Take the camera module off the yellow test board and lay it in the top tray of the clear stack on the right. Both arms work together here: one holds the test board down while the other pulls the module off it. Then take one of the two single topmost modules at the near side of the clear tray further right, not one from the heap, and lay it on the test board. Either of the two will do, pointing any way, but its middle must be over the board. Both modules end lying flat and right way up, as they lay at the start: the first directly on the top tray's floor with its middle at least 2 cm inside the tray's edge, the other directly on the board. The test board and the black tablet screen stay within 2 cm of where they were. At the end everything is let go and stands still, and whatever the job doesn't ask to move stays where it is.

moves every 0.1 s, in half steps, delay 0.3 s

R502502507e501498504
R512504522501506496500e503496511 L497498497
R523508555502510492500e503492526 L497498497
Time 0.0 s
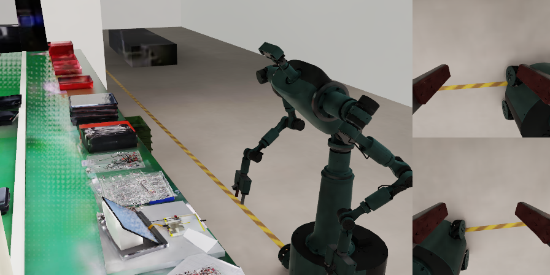C521 R550802812486599494475502597086e620695841 L634803625490599495472502596086e698685640

R533510585505514489500e504484543
R544508613508520486500e504478556
R549502636509524484500e503470566
R553494658511528484500e502462578
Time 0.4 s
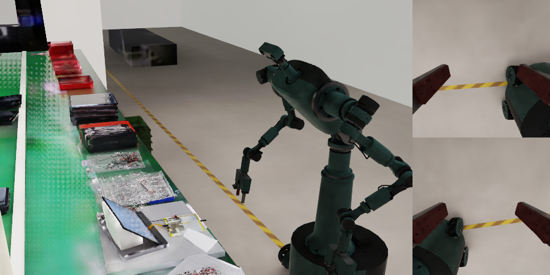C521 R553804821490599497479501598086e620693846 L634803625490599495472502596086e698685641

R554480677513530483500e500452585
R551464688515534484500e494444590
R542446694517536486500e489432593
R534426696516538488500e485420594
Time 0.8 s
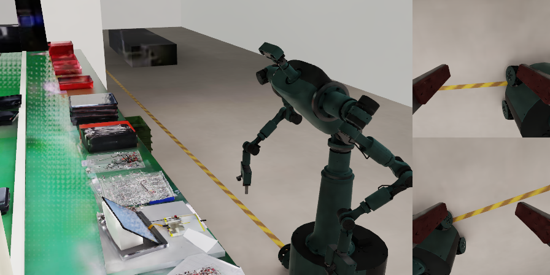C521 R564803854502600506498494600086e620686861 L634803625490599495472502596086e698685641

R518406691517540492500e479410592
R500388682518540497500e470400587
R481372670518540501500e460392580
R460362649516538503500e452388571
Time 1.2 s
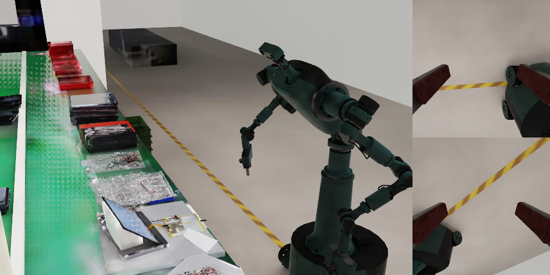C521 R573790897516597516525480595086e616671881 L634803625490599495472502596086e698685641

R439352628515534506500e440384562
R416348600513532512500e433380549
R397346574509530513500e425380536
R383350545506526514500e417384521
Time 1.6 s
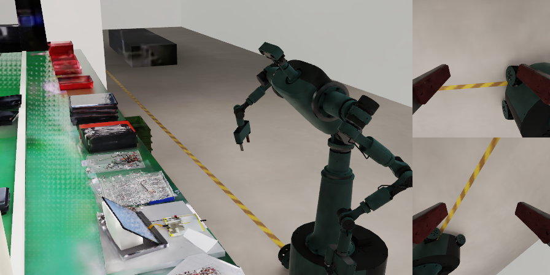C521 R569765929522595522549470582086e609650897 L634803625490599495472502596086e697685641

R369358514504522516500e414388508
R359368482499518516500e411396497
R355378455495514517500e409402484
R357392433492510514500e409412476
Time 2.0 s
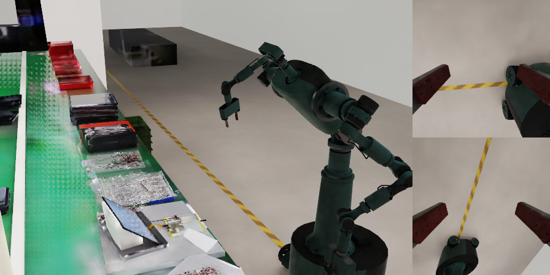C521 R548731948518595525570470565086e593624906 L634803625490599495472502596086e697685640

R363408412490508512500e410424465
R370422395488506511500e419436462
R386436385487502509500e423444457
R400446379487500509500e430452455
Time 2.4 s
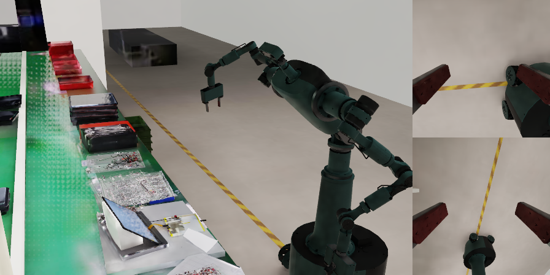C521 R517704939508598520580482557086e573602902 L634803625490599495472502596086e697685640

R416458382486500504500e438460455
R431468388487500502500e443470458
R446480401489500501500e454478464
R462486418489500501500e465484471
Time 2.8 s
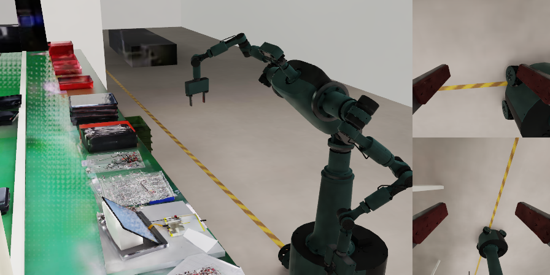C521 R489687911501600510582494556086e555589892 L634803625490599495472502596086e697685640

R476492441492500500500e477490479
R487496467e487496488
R499502489e497498497
R504504499
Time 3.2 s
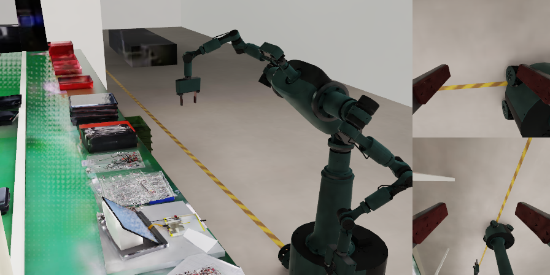C521 R477682891500600501582500557086e545584884 L634803625490599495472502596086e697685641

R504504499
R502504499
R502504499
R504504501
R502504501
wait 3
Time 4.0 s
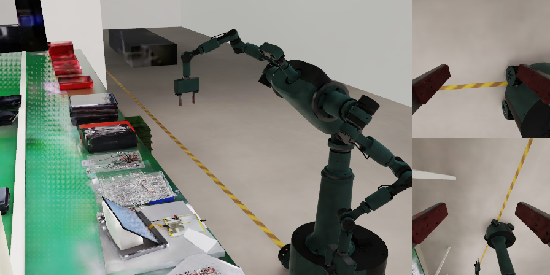C521 R476682888500600501582500557086e544583883 L634803625490599495472502596086e697685641

L483498508501502502500e494504500
L436488531505504506500e477520501
L377472562509510511500e453538505
L324450587513516519500e429552506
L287418606516520524500e406558507
L270382619517528526500e385560508
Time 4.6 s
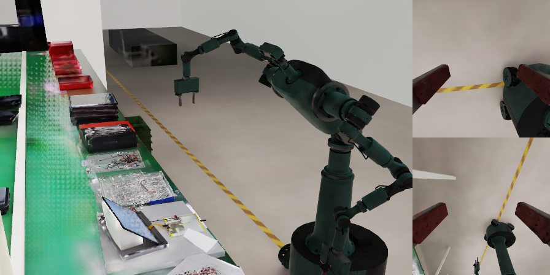C521 R476682888500600501582500557086e544584883 L630802628489599497474500596086e696686641

L269344630516534530500e369556507
L286312630513538533500e358546508
L319290626508542536500e352532508
L356278618504546537500e350516507
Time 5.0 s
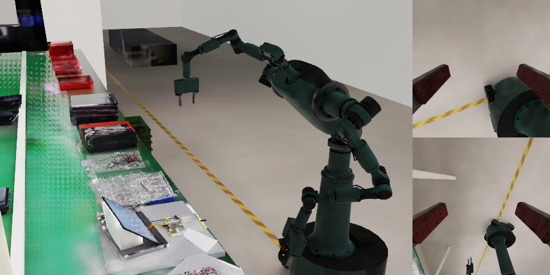C521 R476682888500600501582500557086e544584883 L580780654471595514495484599086e673699642

L398284603500546535500e356502507
L436300588496544534500e369490507
L466328571493540531500e385482508
L486364554491532524500e406478508
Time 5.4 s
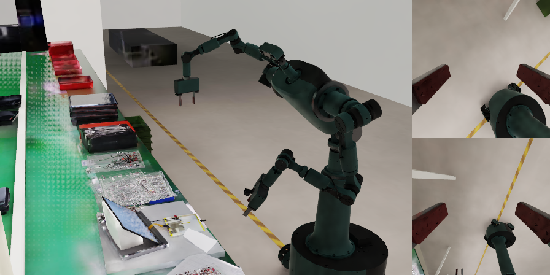C521 R476682888500600501582500557086e544584883 L544735681456584532532482593086e642705644

L498404535490524518500e430480504
L501446519494514513500e464488502
L500482506498504506500e489496501
hold
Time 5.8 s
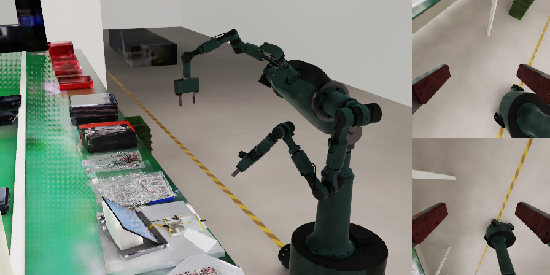C521 R476682888500600501582500557086e544584883 L538701695449576541559496581086e619702646

hold
hold
hold
B504503501
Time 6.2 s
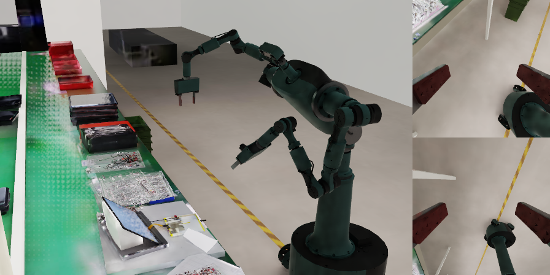C521 R476682888500600501582500557086e544584883 L538696697448574542562500578086e615701646

B508506503
B511509503
B514511503
B515512504
B515512505
B515512504
B515512504
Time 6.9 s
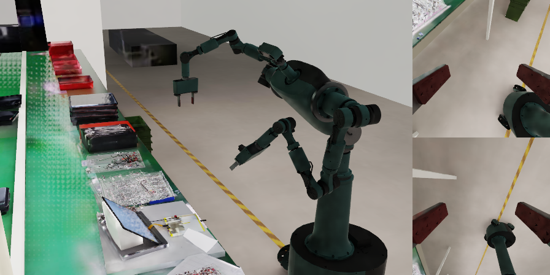C521 R474682885500600501582500557086e541584880 L536696694448574542562500578086e613701643

B515512504
B515512504
B515512505
B515512504
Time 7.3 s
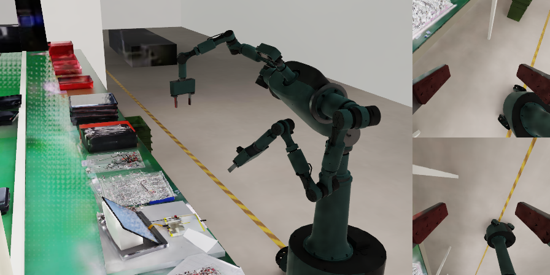C521 R470682879500600501582500558086e537584874 L534696689447574541561500579086e611701639

B515512504
B515512504
B515512504
B515512504
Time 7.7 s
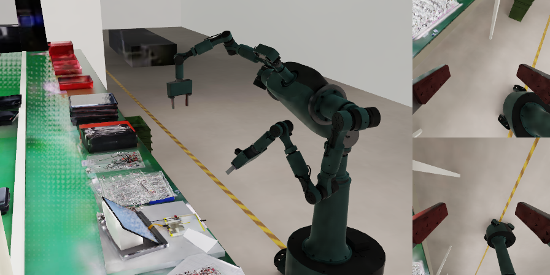C521 R465682873500600501581500558086e533584869 L531696683447574541561500579086e609701634

B515512505
B514512505
B514512504
B514512504
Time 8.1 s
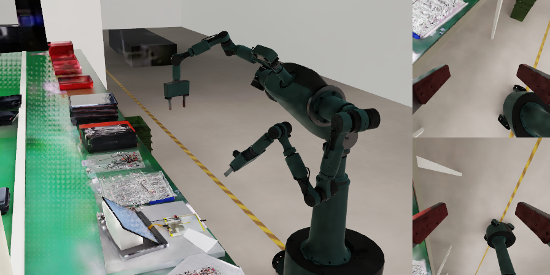C521 R462682868500600501581500559086e530584864 L529696679447574540560500580086e608701630

B515512504
B515512504
B515512504
B515512504
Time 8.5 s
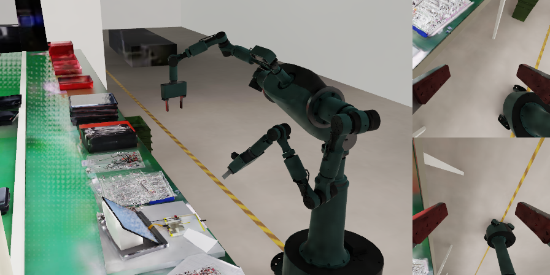C521 R458682862500600501580500560086e526584859 L527696673446574540559500580086e606701625

B515512504
B515512505
B515512505
B515512504
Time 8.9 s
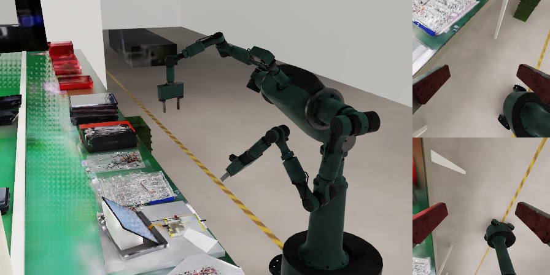C521 R454682856500600501580500560086e522584853 L525696668446574539559500581086e604701620

B515512504
B515512504
B515512504
B515512504
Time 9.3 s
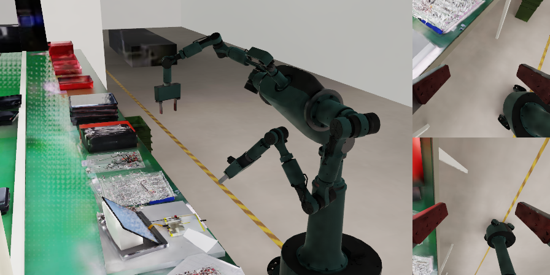C521 R450682850500600501579500561086e518584848 L522696662446574539558500581086e602701615

B515512504
B515512504
B515512505
B515512505
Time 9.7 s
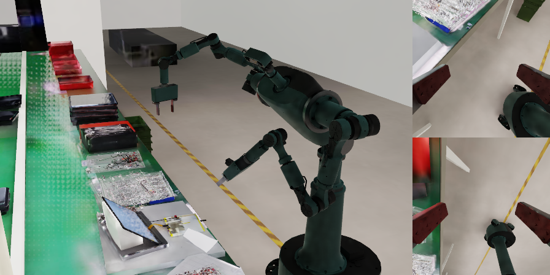C521 R446682843500600501579500562086e514584842 L520696656445574538557500582086e600701610

B515512504
B515512504
B515512504
B515512504
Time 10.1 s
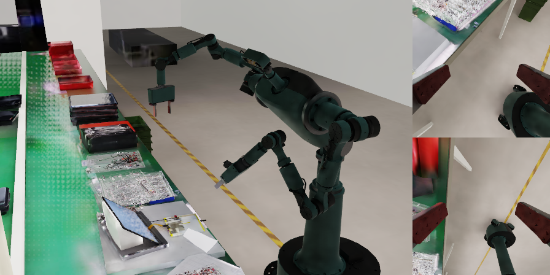C521 R443682837500600501578500562086e511584837 L518696651445574538557500582086e599701606

B515512504
B515512504
B515512505
B515512505
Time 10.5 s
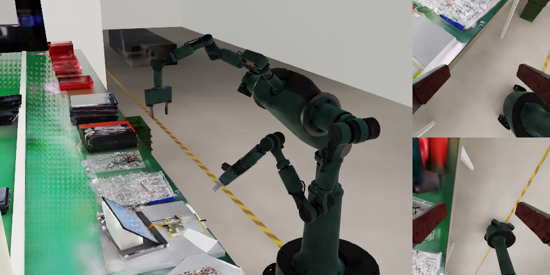C521 R439682831500600501578500563086e507584831 L516696646445574538556500583086e597701601

B515512504
B515512504
B515512504
B515512504
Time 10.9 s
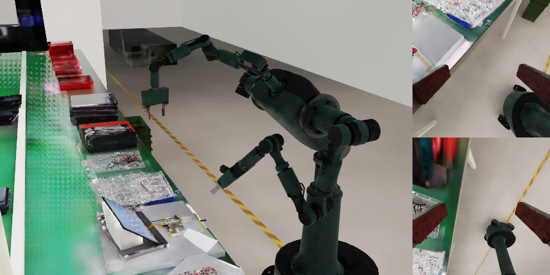C521 R435682824500600501577500564086e503584825 L514696639444574537555500583086e595701595

B515512504
B515512504
B515512504
B515512504
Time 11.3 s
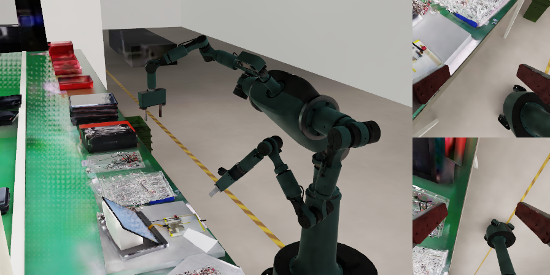C521 R432682818500600501576500564086e500584819 L512696634444574537554500584086e593701590

B515512505
B514512505
B514512504
B514512504
